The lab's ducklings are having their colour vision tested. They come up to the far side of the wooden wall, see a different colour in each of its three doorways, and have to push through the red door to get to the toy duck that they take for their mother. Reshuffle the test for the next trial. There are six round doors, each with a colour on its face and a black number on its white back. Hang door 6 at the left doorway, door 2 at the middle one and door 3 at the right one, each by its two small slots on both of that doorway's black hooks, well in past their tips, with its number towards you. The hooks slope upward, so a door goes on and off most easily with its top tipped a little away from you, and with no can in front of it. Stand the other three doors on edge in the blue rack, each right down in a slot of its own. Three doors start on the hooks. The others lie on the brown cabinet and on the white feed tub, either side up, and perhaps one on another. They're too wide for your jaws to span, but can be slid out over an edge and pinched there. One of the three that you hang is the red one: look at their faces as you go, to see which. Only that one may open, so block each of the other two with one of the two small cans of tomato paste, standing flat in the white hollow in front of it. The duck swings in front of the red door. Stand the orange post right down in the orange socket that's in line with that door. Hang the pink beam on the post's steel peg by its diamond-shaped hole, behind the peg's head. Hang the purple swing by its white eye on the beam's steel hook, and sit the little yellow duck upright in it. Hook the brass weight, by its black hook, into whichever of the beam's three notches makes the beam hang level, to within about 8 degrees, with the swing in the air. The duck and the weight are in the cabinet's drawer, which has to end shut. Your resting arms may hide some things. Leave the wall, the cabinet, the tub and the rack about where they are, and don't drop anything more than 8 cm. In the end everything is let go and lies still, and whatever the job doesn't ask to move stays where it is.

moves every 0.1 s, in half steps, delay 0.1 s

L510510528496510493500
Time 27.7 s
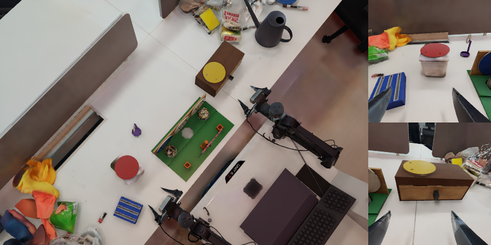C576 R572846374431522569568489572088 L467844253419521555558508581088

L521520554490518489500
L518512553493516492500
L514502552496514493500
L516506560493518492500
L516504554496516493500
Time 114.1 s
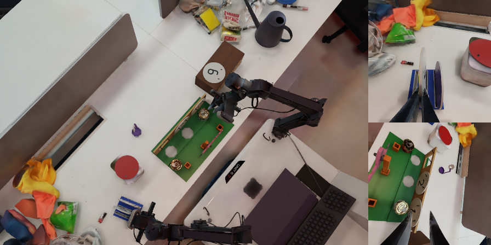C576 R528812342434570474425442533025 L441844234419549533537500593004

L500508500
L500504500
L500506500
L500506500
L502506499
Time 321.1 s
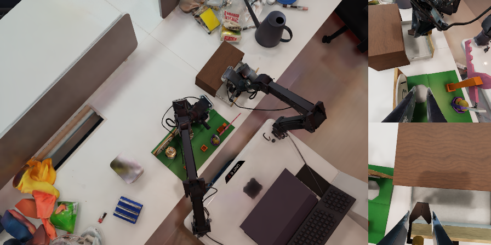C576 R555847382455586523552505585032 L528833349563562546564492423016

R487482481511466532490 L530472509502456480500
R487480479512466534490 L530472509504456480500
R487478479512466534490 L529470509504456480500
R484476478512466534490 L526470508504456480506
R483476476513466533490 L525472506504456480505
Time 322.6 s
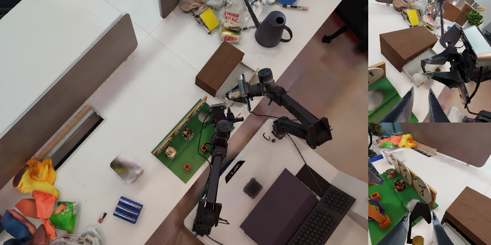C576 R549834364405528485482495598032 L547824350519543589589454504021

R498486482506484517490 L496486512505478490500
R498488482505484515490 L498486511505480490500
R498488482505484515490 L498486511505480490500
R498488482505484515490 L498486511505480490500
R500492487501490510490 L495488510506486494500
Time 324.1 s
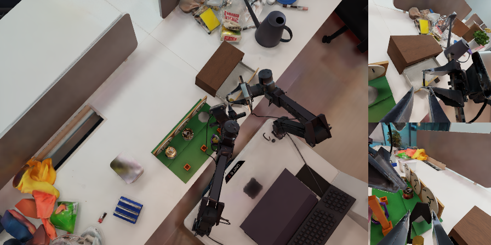C576 R549831360405516473471488595032 L547822352506539592583446517021

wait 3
L500504513
L502510525
L501514529499500503500
L501512527
L500508519
L499508515
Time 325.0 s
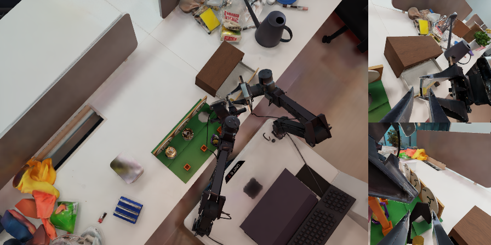C576 R549831360405516473471488595032 L548824358506539592583447518021

L498508513
L498506513
L499506515
L499504511
L499504509
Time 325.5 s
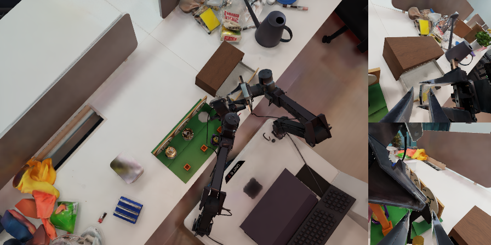C576 R549831360405516473471488595032 L548825361505540592583447518021

L501504508
L500504506
hold
hold
hold
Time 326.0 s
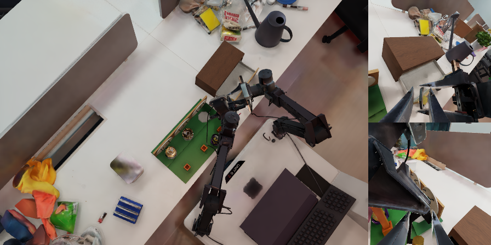C576 R549831360405516473471488595032 L548826362505540592583447518021

L500500500501502502479
L500500500501502502479
L500500500500502500492
hold
hold
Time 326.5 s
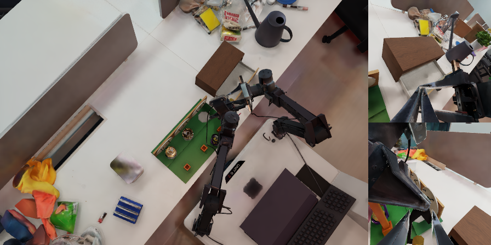C576 R549831360405516473471488595032 L548826362505540592583447518003

hold
hold
hold
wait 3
R499500498500500500516
R499500498500500500516
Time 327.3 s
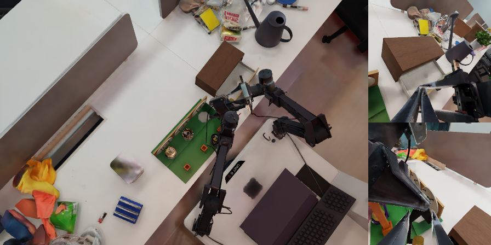C576 R549831360405516474471488595032 L548826362506540592583447517003

R500500500500500500514
L496500499
L496500499
hold
hold
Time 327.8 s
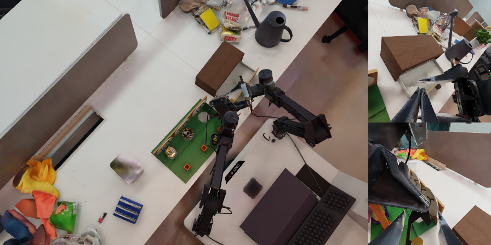C576 R549831360405516473471488595047 L548826362507540591584448517003

R522496507
R542492513
R551492512501500496500
R549498509501500491500
R535506505501502478500 L500482475499492503498
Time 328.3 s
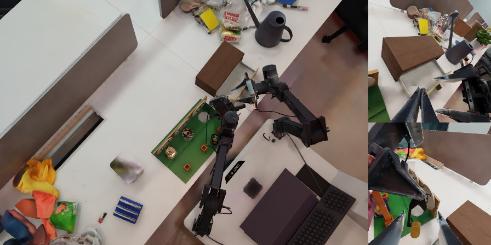C576 R556829364405518475473487595047 L548826362506540591583448517003

R522510497500502470500 L500464451499486503498
R510512499502502474500 L499464454499488503498
R514514497500502470495 L499466454498486501498
R520512497501502466495 L500476443493482504498
R518508496499500473500 L504482454495486504498
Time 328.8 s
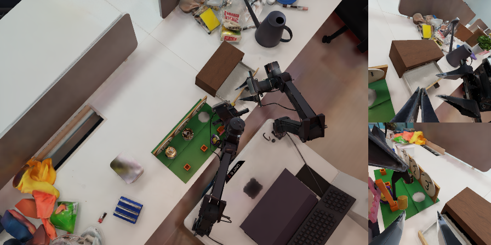C576 R561830365411539478472490596043 L549818351496540592582449526003

R523510488499498471492 L507484458497486503498
R530508483500496464492 L505490454495484504498
R540502476500492458495 L515492446493480504498
R547502469498490456500 L522494448495476504498
R533504474495492472500 L524510452494472506498
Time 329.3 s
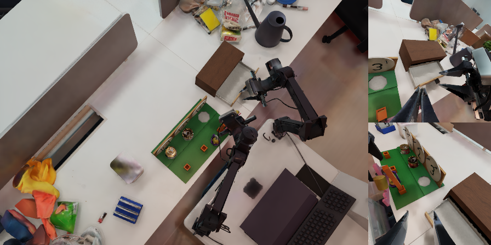C576 R567830363425562476467496594035 L554814341484541590580452536003

R518506483495496487500 L525518456494470506498
R506504492496498495500 L524534466494468508498
R504502494 L525548473494468508498
R504500494 L509534484496478506498
R504500494 L499532492496482506498
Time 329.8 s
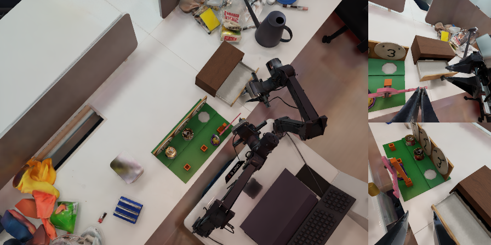C576 R569831361429565474465499594035 L561819334466542584573456551003

L497530497498482505498
L501538496496484508498
L500528494496490506498
L495518498498490505498
L494516500500490506498
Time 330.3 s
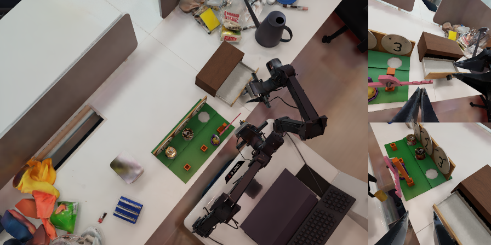C576 R569831360429565473465500594035 L563825333458543580569457559003

L495520498498490507498
L495520498498492507498
L495516498498492507498
L496516499498492507498
L495518498496492506498
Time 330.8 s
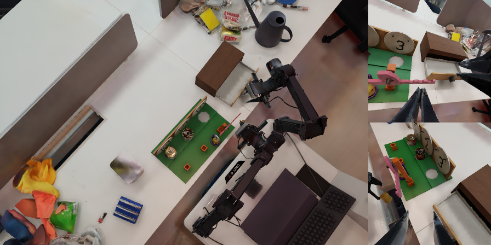C576 R569831360429566473465501594035 L563829334453542578566457562003

L492512496498494505498
L492506496498496507498
L492502496498498507498
L492502496498498507498
L493502498498498505498
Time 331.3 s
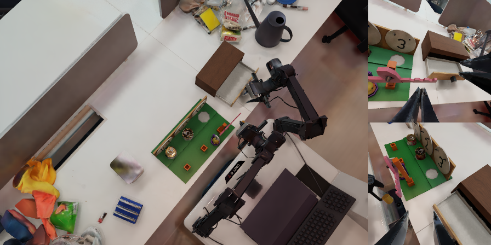C576 R569831360429566473465501594035 L563830334452542577565458563003

L492502496498498505498
L493502498
L496502499
hold
hold
hold
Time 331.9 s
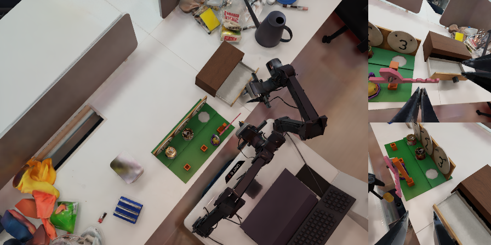C576 R569831360429566473465501594035 L563831333451542576565460564003

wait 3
L495500504503500501498
L490498508
L489498510504498501498
L489494512
L494496506
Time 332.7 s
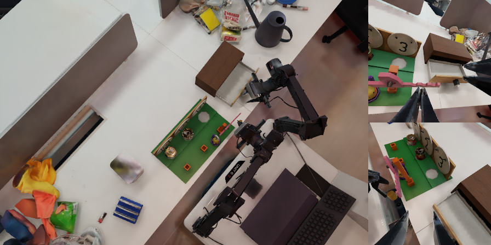C576 R569831360429566473465501594035 L561831335450541576565459564003

hold
L498500505
L493498511
L488498515
L488498515
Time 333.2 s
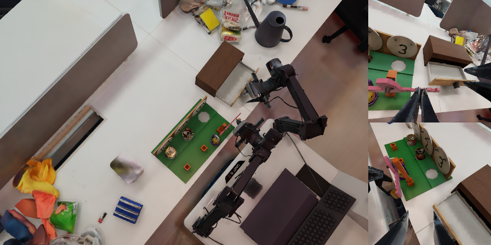C576 R569831360429566473465501594035 L559830337449539576564459565003

L490500514
L492502513
L497502510
L504500505
L510506503
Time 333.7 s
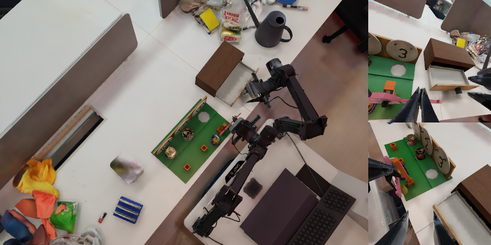C576 R569831360429566473465501594035 L556830339448539576564459565003

L511514507
L513520508
L513524508
L511522507498504501498
L511522507494502502498
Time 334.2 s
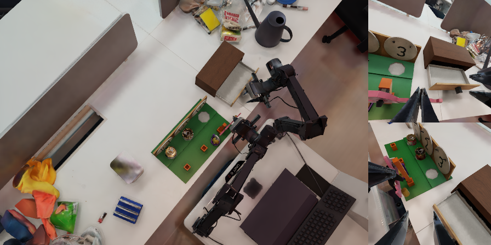C576 R569831360429566473465501594035 L557833341448539576564459565003

L510522505485502511498
L507522502477500518498
L504520499474500524498
L501522496474498524498
L500518494479500518498
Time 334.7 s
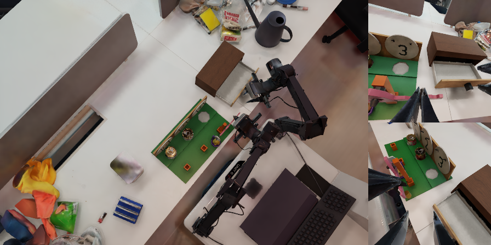C576 R569831360429566473465501594035 L558837342443542570568476570003

L497518492479500518498
L499518496477498520498
L498516494479498520498
L497512492487500511498
L500504494495500504498
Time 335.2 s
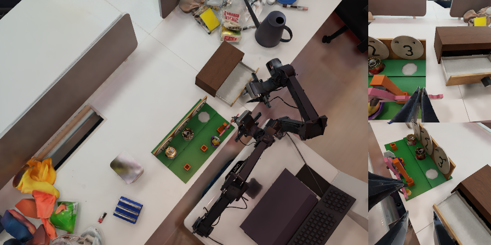C576 R569831360429566473465501594035 L558841342436544563569497572003

hold
hold
L501504497
hold
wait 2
L499502498500500500517
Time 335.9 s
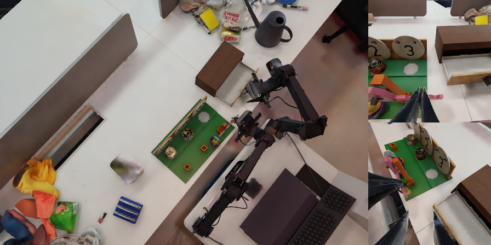C576 R569831360429566473465501594035 L558841342435544562569498573003

L499502498500500500517
L500500500500500500512
hold
hold
hold
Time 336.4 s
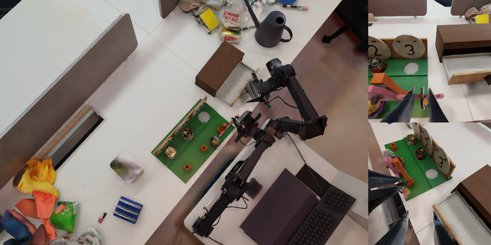C576 R569831360429566473465501594035 L558841341435544562569499573019

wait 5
R506518513501516496491 L514484487500510500500
R513538527501530491491 L526470472500520500500
R519548536503540490491 L525456456497532499500
R520548540503542490495 L514454447496540495500
R521544537502544495492 L493468449497532497500
R525542536502544499494 L485482455497524497500
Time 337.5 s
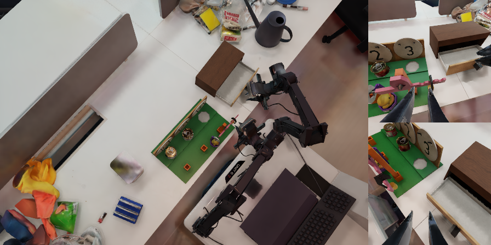C576 R574841366429570493491501600020 L559833330450545574582499557019

R526540533501544504490 L478494455497516499509
R526540533502542506492 L476496453497514499509
R525540531502542506492 L474494454499512498508
R526538533502544506500 L474494454499512498500
R527538535502544506493 L474494454499514498500
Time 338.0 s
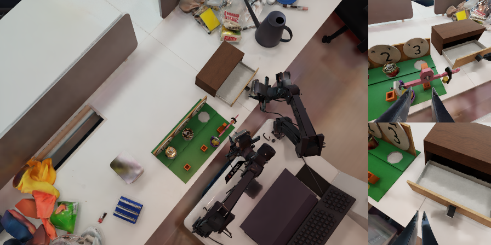C576 R580851372429568518525501597003 L552831318456546577587501549030

R527540535504542505500 L473496457499514498500
R522542539504538505500 L471496457499514498500
R518542540504536505500 L467498458499514498500
R517542543506534506500 L467498458499514498505
R517542543506534506500 L467498458499514498505
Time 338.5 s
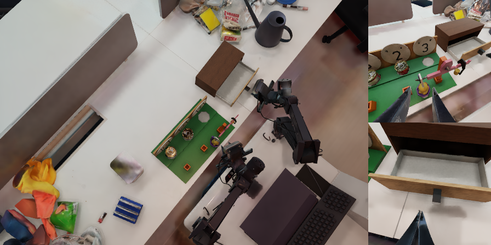C576 R584861378434566536549502587000 L544830308462545581591500542031

R511522532506522504500 L470498462499512498505
R505500521507510502500 L476500468497512499500
R501494510507504502500 L483502474497510499500
R502496506 L493504485497508499500
R502498506 L494506487496508501500
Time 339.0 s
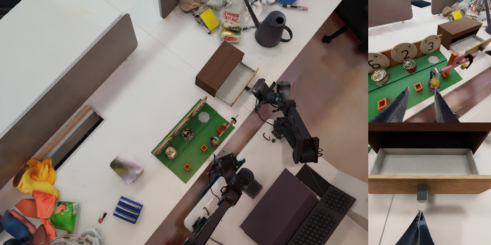C576 R586866381437564544559502581000 L536828299468545583593499536037

R500498506 L494506487496508501500
R502498506 L491506486497506499500
L494506487497506499500
L494506489497506499500
L496506489497506499500
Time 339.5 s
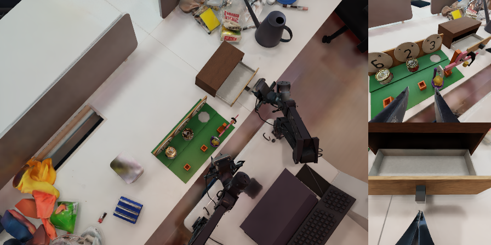C576 R586865382438563546560501580000 L534828296470545584594499534037

L496506489496506501500
L497506492496506501500
L501508497497506499500
L504508501
L507506502
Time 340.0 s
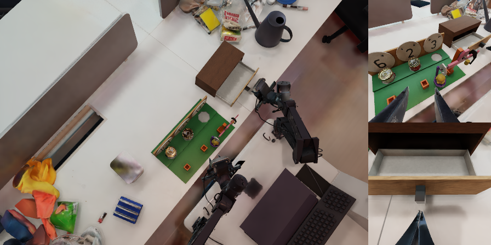C576 R586865382438563546560501580000 L532828294471546584595500532037

L507504502
L507504502
L505502502
hold
hold
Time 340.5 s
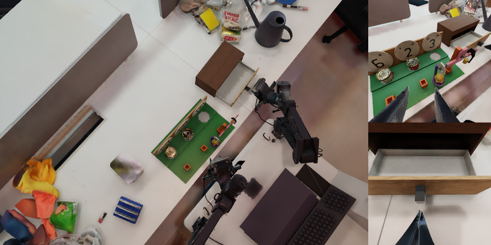C576 R586865382438563546560501580000 L533828294473546585595499531037

hold
hold
R490500508
R482500515
R479498520500500500500
R481494524
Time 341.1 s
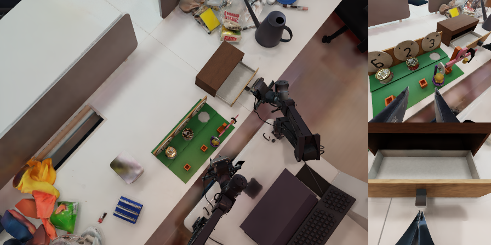C576 R584866383437564545559502581000 L533828294473546585595499531037

R472492531
R462492536
R457492540
R457490540
R457490540
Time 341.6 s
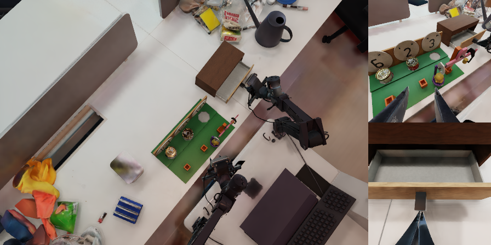C576 R577867389438565544559502581000 L533828294473546585595499531037

R458490539
R472490529
R477490525
R477490525
R477490525
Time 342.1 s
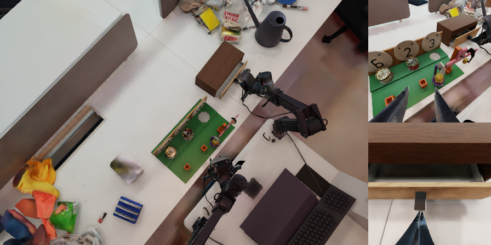C576 R569867395438565544559502581000 L533828294473546585595499531037

R480490522505500502500
R487490517505500502500
R486490515
R484490516
R488490515
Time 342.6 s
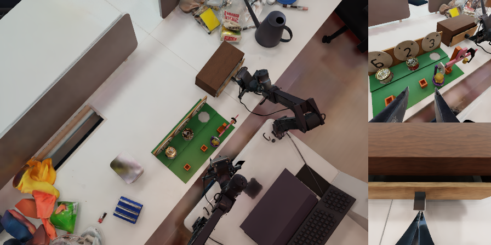C576 R566867397438565544559502581000 L533828294473546585595499531037

R488490515
R484490516
R486490513
R491490510
R494490508
